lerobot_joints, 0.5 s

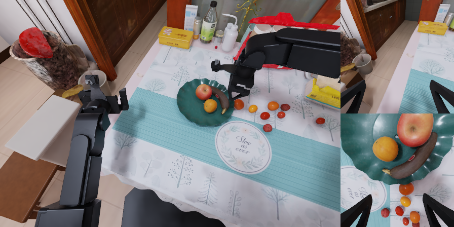R joints -70 40 93 -79 -68 29 69, 572 -212 127, -1 2 -100, 95 -31 -2, 77. L joints -4 -6 1 106 6 0 -32, 559 235 140, 94 0 -34, 0 -100 0, 99. Torso joints 49. Base. Camera 217 23 568, 50 0 -87, 0 -100 0
{"right_j1.pos": -70.2, "right_j2.pos": 39.9, "right_j3.pos": 93.0, "right_j4.pos": -79.2, "right_j5.pos": -68.3, "right_j6.pos": 29.1, "right_j7.pos": 68.8, "right_grip.pos": 77, "left_j1.pos": -3.6, "left_j2.pos": -5.6, "left_j3.pos": 1.5, "left_j4.pos": 105.8, "left_j5.pos": 5.8, "left_j6.pos": 0.3, "left_j7.pos": -32.2, "left_grip.pos": 99, "t1.pos": 48.6, "forward.pos": 0.0, "left.pos": 0.0, "turn_left.pos": 0.0}

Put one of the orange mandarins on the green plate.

{"right_j1.pos": -70.0, "right_j2.pos": 41.2, "right_j3.pos": 94.9, "right_j4.pos": -68.4, "right_j5.pos": -53.9, "right_j6.pos": 47.6, "right_j7.pos": 54.2, "right_grip.pos": 77, "left_j1.pos": -3.6, "left_j2.pos": -5.6, "left_j3.pos": 1.5, "left_j4.pos": 105.8, "left_j5.pos": 5.8, "left_j6.pos": 0.3, "left_j7.pos": -32.2, "left_grip.pos": 99, "t1.pos": 48.6, "forward.pos": 0.0, "left.pos": 0.0, "turn_left.pos": 0.0}
